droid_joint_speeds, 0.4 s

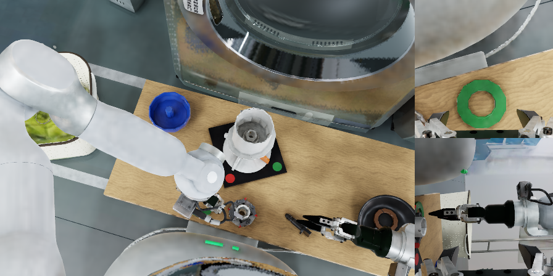R joints -11 33 -85 67 -70 23 80, 292 -159 288, 2 100 0, 0 0 100, 73. L joints -19 -61 99 -106 37 -10 52, 292 90 169, 0 0 -100, 27 96 0, 83. Camera 105 22 1264, 31 8 -95, 26 -97 0

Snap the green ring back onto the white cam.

[0.00, 0.00, 0.00, 0.00, 0.00, 0.00, 0.00, 0.24, 0.09, -0.04, 0.01, 0.10, 0.02, 0.05, -0.03, 0.13]
